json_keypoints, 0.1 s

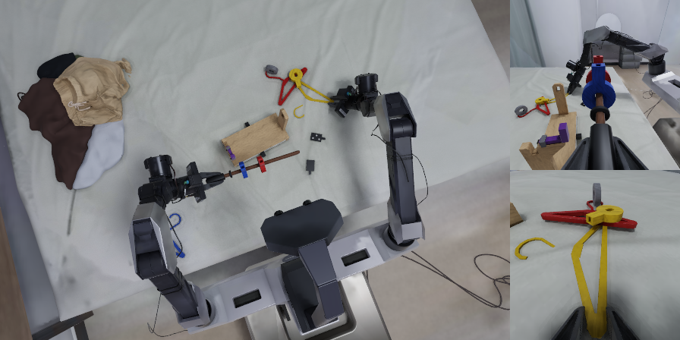R 506 -359 19, 49 42 -76, 66 -75 1, 21. L 336 142 260, -4 -88 -47, -100 4 1, 20. Camera 173 82 1302, 14 -5 -99, -34 -94 0
{"right": {"points": [446.9, -409.4, 110.0, 492.5, -343.6, 18.3, 519.4, -374.1, 18.8]}, "left": {"points": [340.1, 248.6, 315.4, 315.7, 143.2, 259.8, 355.5, 141.8, 259.3]}}

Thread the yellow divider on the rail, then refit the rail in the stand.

{"right": {"points": [444.6, -416.0, 110.5, 490.5, -351.0, 18.7, 515.1, -378.9, 18.8]}, "left": {"points": [340.3, 248.9, 315.5, 325.7, 143.1, 259.8, 345.7, 142.4, 259.6]}}
